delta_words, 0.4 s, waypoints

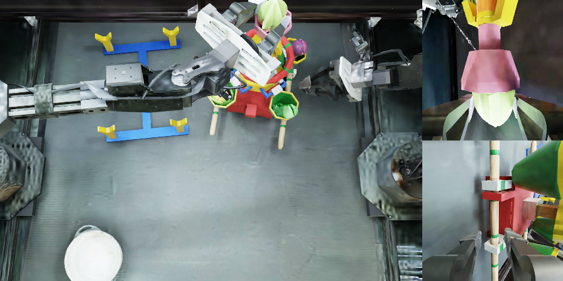R 228 846 356, -80 58 14, -57 -81 11, 27. L 106 561 370, 65 24 72, -74 -2 67, 41. Camera 908, 0 97 26, 100 0 0

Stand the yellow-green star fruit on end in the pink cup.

R right 1 down 10 near 7 tipnear 2 open 1 L down 2 tipaway 0 open 16
